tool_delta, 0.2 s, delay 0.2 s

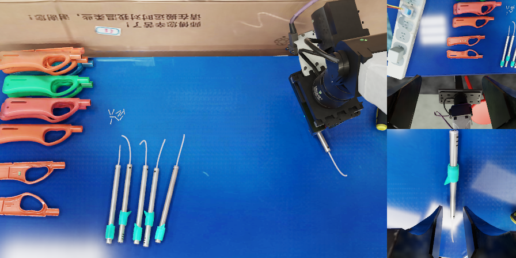R 218 784 314, -6 98 18, 93 -1 37, 29. L -354 500 237, 2 89 46, 100 0 -4, 87. Camera 817, 0 93 36, 100 0 0

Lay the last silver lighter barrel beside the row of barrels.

R489499522501492500501 L500500500
